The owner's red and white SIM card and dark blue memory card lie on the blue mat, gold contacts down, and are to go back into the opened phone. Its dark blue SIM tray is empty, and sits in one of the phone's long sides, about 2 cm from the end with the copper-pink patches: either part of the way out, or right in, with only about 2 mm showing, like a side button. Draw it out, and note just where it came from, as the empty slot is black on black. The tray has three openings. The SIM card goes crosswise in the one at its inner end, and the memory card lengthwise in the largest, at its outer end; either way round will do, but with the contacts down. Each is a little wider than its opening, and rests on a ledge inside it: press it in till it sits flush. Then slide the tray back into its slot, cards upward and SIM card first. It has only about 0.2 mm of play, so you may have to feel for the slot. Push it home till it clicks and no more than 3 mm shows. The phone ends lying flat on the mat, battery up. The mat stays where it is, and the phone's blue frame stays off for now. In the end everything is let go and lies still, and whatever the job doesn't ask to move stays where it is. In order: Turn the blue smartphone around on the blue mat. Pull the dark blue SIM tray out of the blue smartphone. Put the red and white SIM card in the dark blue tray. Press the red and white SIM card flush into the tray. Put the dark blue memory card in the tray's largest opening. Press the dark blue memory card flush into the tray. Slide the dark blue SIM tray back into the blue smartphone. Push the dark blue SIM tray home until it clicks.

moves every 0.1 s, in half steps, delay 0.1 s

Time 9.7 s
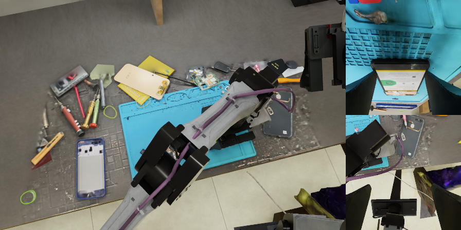C569 R571626315493587548599500513087 L525703311488599495534499406070

L498502500498502500491
L500494502
L502486502
L502478502
L505472507
L510464514505502495490
L515458519507502493490
L513464520509502493490
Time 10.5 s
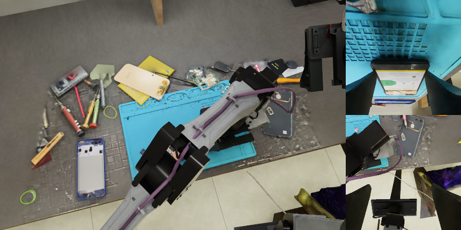C569 R571626315493587548599500513087 L524702309485598491535497406070

L513472520509502493490
L511478518507502495490
L511478518507502493490
L511480518509502493490
L512480516507502493490
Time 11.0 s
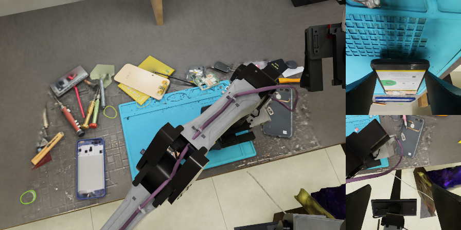C569 R571626315493587548599500513087 L524700309485598491535497406070

L510480516507502495490
L508484513507502495490
L501492506
L498496502
L498496502
